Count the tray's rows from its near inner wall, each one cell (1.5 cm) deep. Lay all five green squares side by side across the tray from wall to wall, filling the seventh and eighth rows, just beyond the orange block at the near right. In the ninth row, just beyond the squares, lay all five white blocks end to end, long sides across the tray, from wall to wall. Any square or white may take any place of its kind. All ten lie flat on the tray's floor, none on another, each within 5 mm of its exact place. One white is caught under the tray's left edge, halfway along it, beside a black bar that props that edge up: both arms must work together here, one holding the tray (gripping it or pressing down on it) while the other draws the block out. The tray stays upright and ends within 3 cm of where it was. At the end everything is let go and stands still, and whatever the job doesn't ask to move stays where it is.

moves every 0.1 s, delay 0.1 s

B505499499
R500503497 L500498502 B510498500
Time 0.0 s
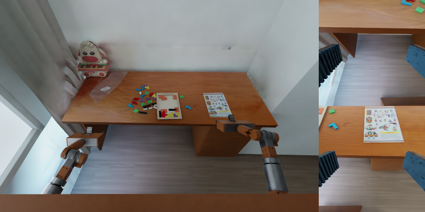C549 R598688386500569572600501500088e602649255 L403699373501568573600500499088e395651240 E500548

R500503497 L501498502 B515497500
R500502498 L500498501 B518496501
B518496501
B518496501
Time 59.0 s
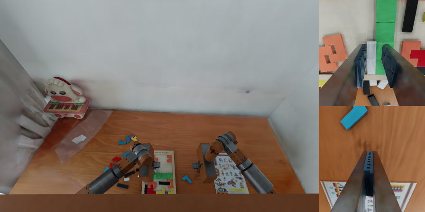C549 R553710317496600501500499600000e609649261 L489713319519598500501500400020e423650260 E500548

L440505486500493509510
L439507485499493509505
L445506487499494509500
L458507490499495507500
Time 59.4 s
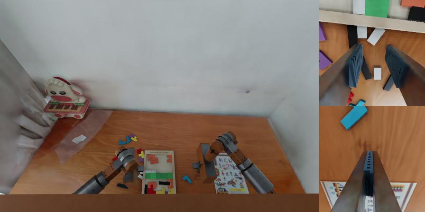C549 R553710317496600501500499600000e609649261 L466714313506600501510500401030e413652254 E500548

L469507492499496505500
L484508495500498503500
L494509498
L499506499
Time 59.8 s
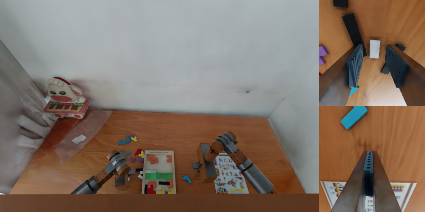C549 R553710317496600501500499600000e609649261 L455717311499600500515500401030e407653250 E500548

L499502500
hold
hold
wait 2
L501500499500501500470
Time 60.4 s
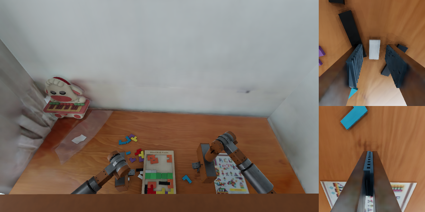C549 R553710317496600501500499600000e609649261 L455718311499600500515500401030e407653250 E500548

L501500499500502500470
L500500499500502500480
L500500499500502500492
L501503499
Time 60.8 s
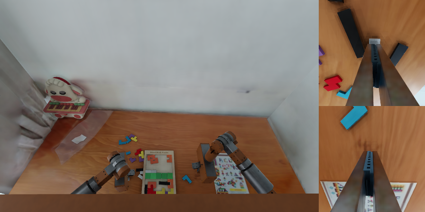C549 R553710317496600501500499600000e609649261 L454719311499600500514500401000e407653250 E500548

L501506499
L500506499
L500504499
L503502498
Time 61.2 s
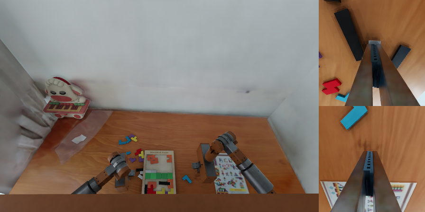C549 R553710317496600501500499600000e609649261 L455720311499600501513501401000e406653250 E500548

L506501497
L508501496
L510500496
L509501495
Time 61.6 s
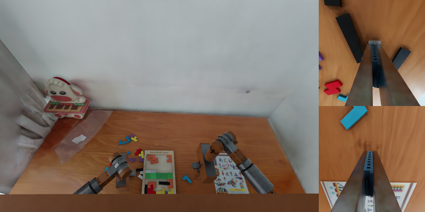C549 R553710317496600501500499600000e609649261 L456720311498600502513502401000e407653250 E500548

L508501495
L504497497
L501494498
L504494500500501500527
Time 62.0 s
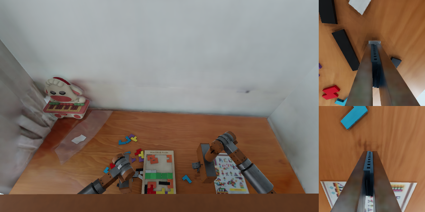C549 R553710317496600501500499600000e609649261 L459720309499600501513501401000e410653249 E500548

L507495502500501500527
L504498502500500500520
L501500501500500500508
L500500500
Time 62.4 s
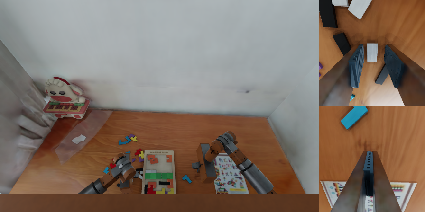C549 R553710317496600501500499600000e609649261 L460719308499600500512500401027e411653249 E500548

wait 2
L503502501
L505504502
L503505501
L501506500
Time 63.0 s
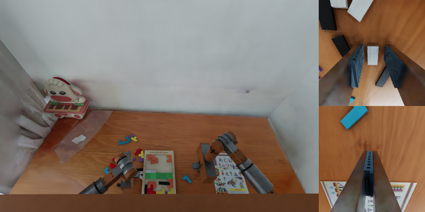C549 R553710317496600501500499600000e609649261 L461720309498600500512500401027e411653250 E500548

L500504500
hold
hold
hold
L500500500500500500481
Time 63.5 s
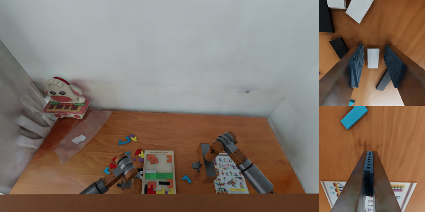C549 R553710317496600501500499600000e609649261 L462721309498600500512500401027e412653250 E500548

L500500500500500500481
L500500500500500500489
L500500500500500500495
L500500500500500500495
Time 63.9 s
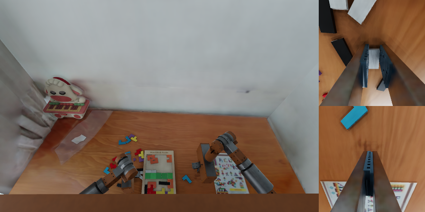C549 R553710317496600501500499600000e609649261 L462721309499600500512500401013e412653250 E500548

hold
L500493500
L500486500
L514483504500501497490
L528482508500503495490
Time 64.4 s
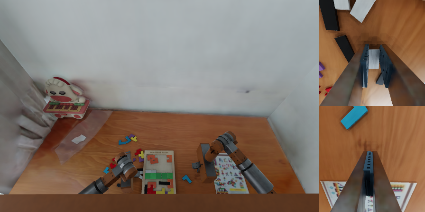C549 R553710317496600501500499600000e609649261 L461718309498600500512500401013e412653250 E500548

L547489513501505493490
L560496517501506491490
L561498517501506490490
L558498517501506491490
